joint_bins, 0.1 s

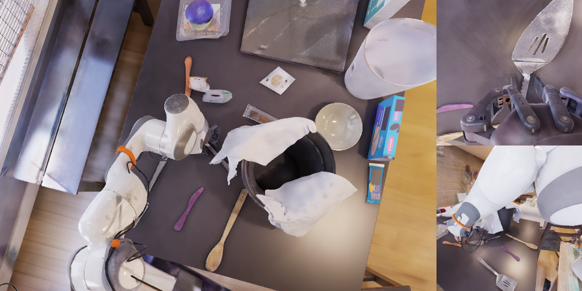R joints 54 65 -46 -83 28 118 117, 634 162 17, -12 -35 -93, 94 -33 0, 37. Camera 519 72 1431, 10 5 -99, 47 -88 0

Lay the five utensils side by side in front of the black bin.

128 128 128 128 128 128 128 108
